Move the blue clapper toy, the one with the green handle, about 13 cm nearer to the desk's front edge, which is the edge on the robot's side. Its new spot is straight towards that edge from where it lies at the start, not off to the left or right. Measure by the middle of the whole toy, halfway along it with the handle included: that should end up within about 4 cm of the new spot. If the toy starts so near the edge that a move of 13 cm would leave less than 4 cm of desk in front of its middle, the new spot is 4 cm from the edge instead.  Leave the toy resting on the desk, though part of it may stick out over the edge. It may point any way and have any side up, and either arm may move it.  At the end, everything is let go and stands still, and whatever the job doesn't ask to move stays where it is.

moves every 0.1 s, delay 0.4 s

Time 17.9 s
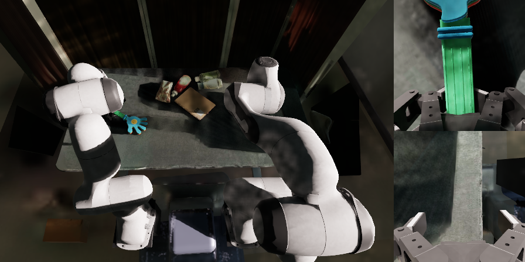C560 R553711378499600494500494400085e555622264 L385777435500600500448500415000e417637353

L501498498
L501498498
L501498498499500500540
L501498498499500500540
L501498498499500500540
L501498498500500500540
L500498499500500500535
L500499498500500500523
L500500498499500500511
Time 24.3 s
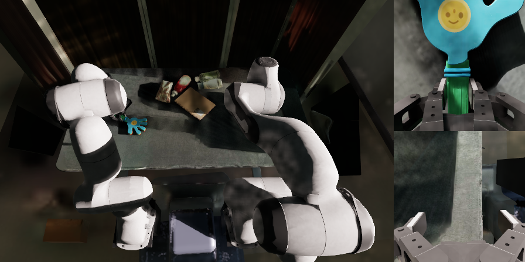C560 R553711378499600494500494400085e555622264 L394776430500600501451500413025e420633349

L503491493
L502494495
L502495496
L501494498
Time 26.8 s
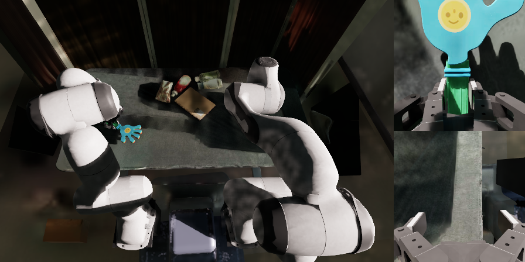C560 R553711378499600494500494400085e555622264 L388769412500600499454499411025e420625337

L497509500502503500490
L497511500502503500490
L497513501502503500490
L496515501501503499490
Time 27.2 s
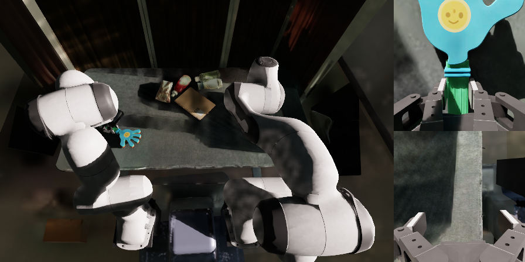C560 R553711378499600494500494400085e555622264 L388772407500600498454499411025e419624336

L497513502
L497511503
L498508505
L498506507
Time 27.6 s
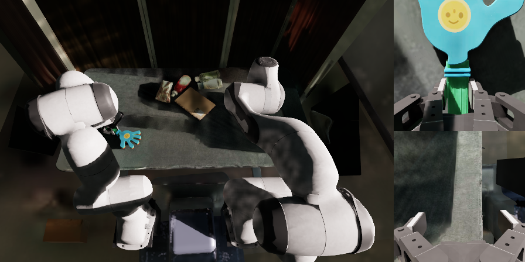C560 R553711378499600494500494400085e555622264 L388773406499600499453499412025e419625337

L499505507502502499490
L499505507502502499490
L499505506
L499505505
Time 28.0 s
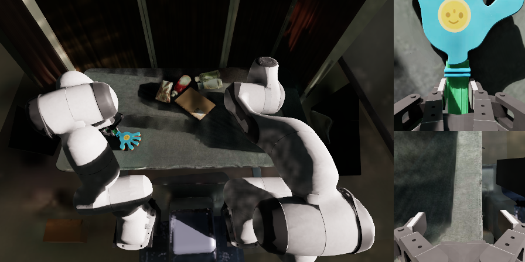C560 R553711378499600494500494400085e555622264 L387775405499600498453498412025e419625338

L498503504
L499501503
L499500502
hold
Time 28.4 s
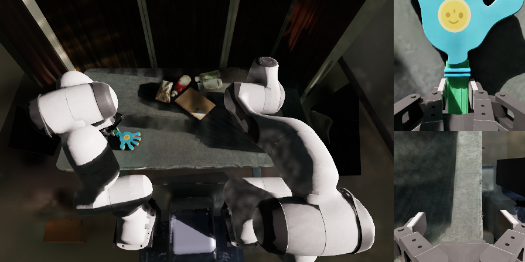C560 R553711378499600494500494400085e555622264 L387775406500600500451500413025e418626338

hold
hold
hold
L501499499500500500536
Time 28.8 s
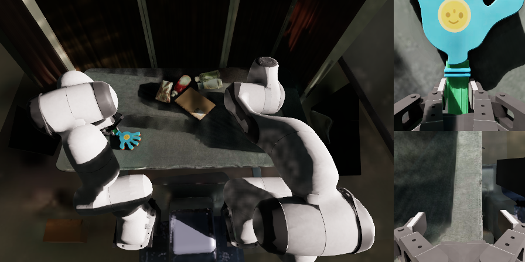C560 R553711378499600494500494400085e555622264 L387776407500600500451500413025e418626340

L501499499500500500536
L501499499500500500536
L501499499500500500528
L501499499500500500515
hold
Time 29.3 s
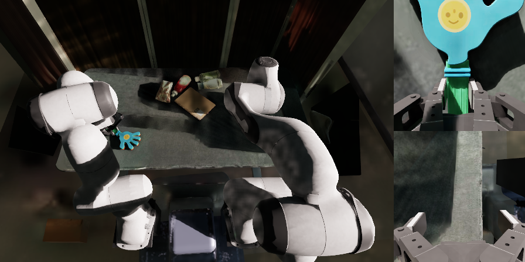C560 R553711378499600494500494400085e555622264 L387776407500600500451500413029e418627340

hold
hold
hold
hold
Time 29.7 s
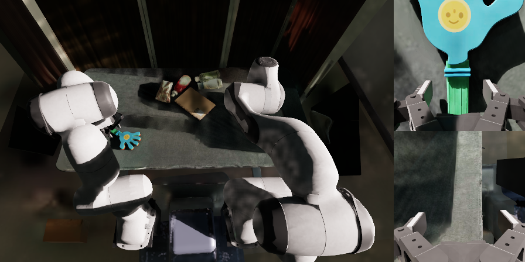C560 R553711378499600494500494400085e555622264 L387776407500600500451500413061e418626339

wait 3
L501486499500500500507
L501473499500500500507
L501452499500500500517
L500434498500500500510
L499422497500500501517
L499418495500499502507
L500427495499498502507
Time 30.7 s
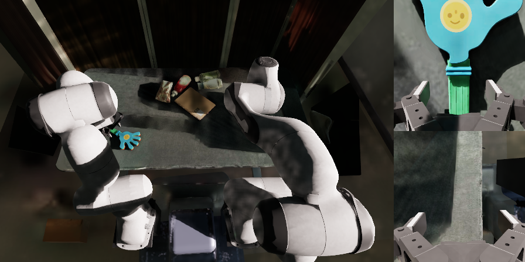C560 R553711378499600494500494400085e555622264 L387774407501600500451501413068e418625337

L500439495499498502500
L499463496499498502500
L497482497498498503500
L496496497498498503500
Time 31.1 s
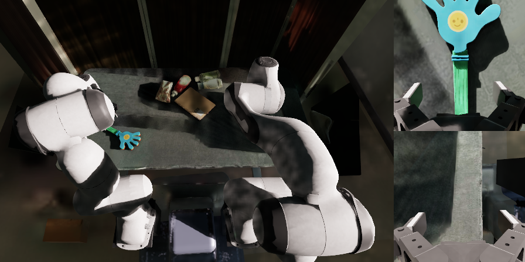C560 R553711378499600494500494400085e555622264 L387753408502600501450502414085e421619323

L496502498497498503500
L497502498497498503500
L497502498497498503500
L497502499498498502500
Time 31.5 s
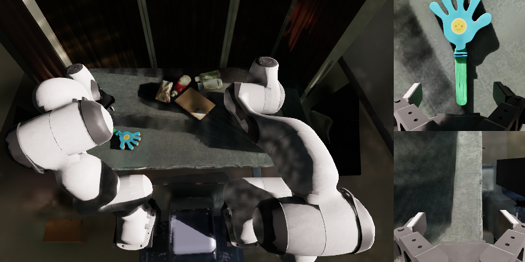C560 R553711378499600494500494400085e555622264 L388740407502600502450503414085e423616312

L498502501
L498501501
L498501501
L498501502
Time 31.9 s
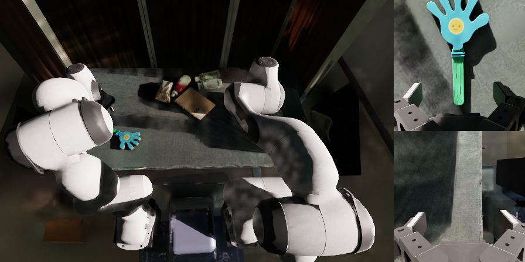C560 R553711378499600494500494400085e555622264 L387741406501600501450501413085e423616312

L499500502
L499500502
hold
hold
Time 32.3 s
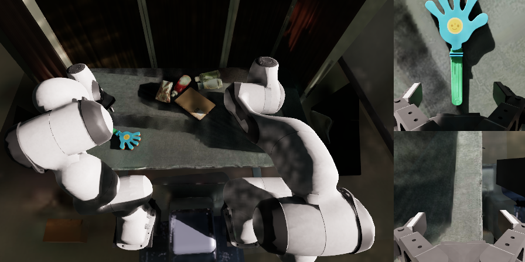C560 R553711378499600494500494400085e555622264 L387741406500600500451500413085e423616312

hold
hold
hold
hold
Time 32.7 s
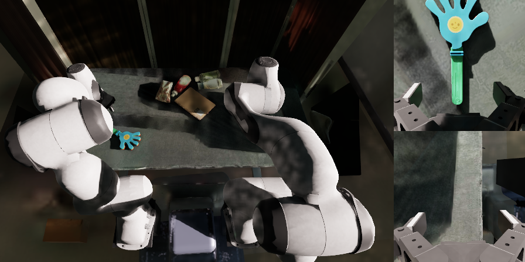C560 R553711378499600494500494400085e555622264 L387741407500600500451500413085e423616313

hold
hold
hold
hold
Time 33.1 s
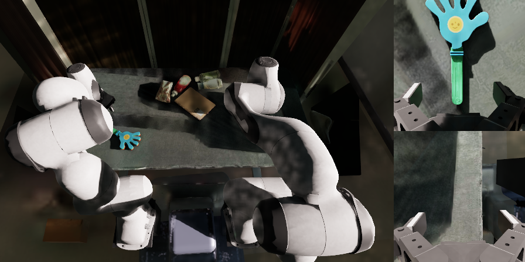C560 R553711378499600494500494400085e555622264 L387741407500600500451500413085e423616313

hold
hold
hold
hold
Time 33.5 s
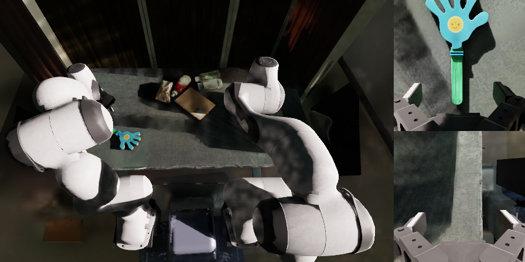C560 R553711378499600494500494400085e555622264 L387741407500600500451500413085e423616313

hold
hold
hold
hold
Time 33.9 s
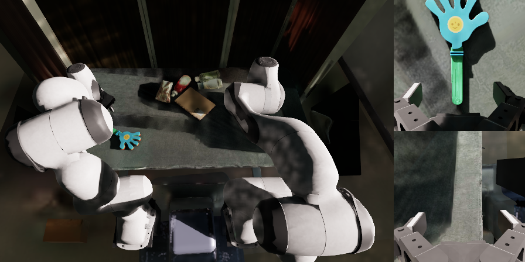C560 R553711378499600494500494400085e555622264 L387741407500600500451500413085e423616313

done
